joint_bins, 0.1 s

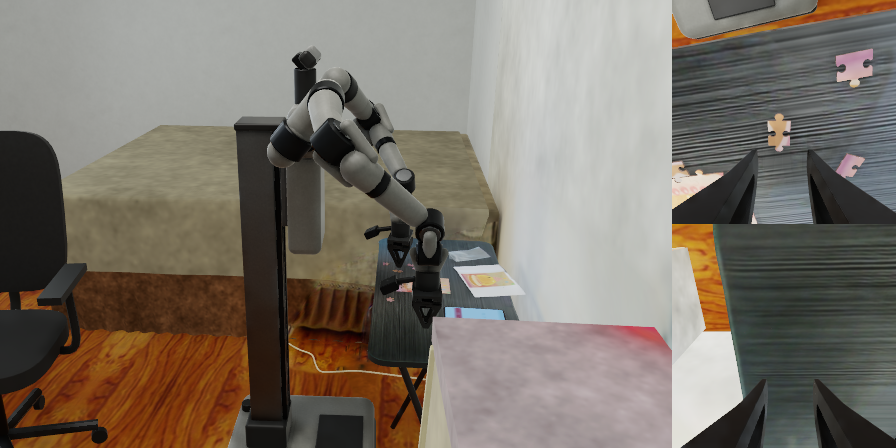R joints -51 74 -76 -95 -79 -46 -18, 346 -364 81, 1 0 -100, 5 100 0, 28. L joints -45 50 -85 -112 -69 -30 -55, 304 98 33, 2 0 -100, 20 98 1, 31. Torso joints 649. Base. Camera 209 -1732 822, -5 94 -34, 100 6 0

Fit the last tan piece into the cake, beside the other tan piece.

128 128 128 128 128 128 128 77 129 127 128 129 127 128 129 89 128 128 128 128
